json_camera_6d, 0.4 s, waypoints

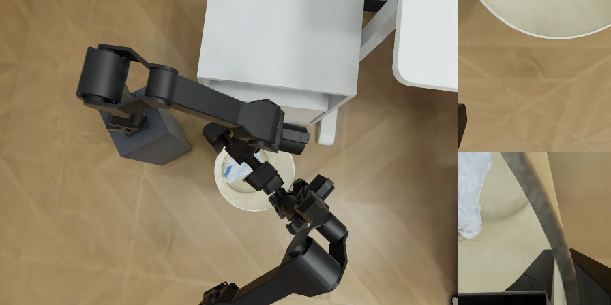R 143 154 932, -26 3 96, 53 84 12, 5. L 7 30 716, -22 42 88, 69 71 -17, 86. Camera 749, -1 -10 -100
{"right": {"position": [0.143, 0.154, 0.932], "rotation": [0.807, -0.541, 0.236, 0.530, 0.840, 0.117], "gripper": 0.005}, "left": {"position": [0.007, 0.030, 0.716], "rotation": [0.693, -0.570, 0.441, 0.688, 0.706, -0.168], "gripper": 0.086}}

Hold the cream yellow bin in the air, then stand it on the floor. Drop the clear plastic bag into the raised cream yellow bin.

{"right": {"position": [0.142, 0.157, 0.946], "rotation": [0.808, -0.540, 0.235, 0.529, 0.841, 0.115], "gripper": 0.000}, "left": {"position": [0.007, 0.030, 0.716], "rotation": [0.694, -0.569, 0.441, 0.687, 0.707, -0.169], "gripper": 0.086}}
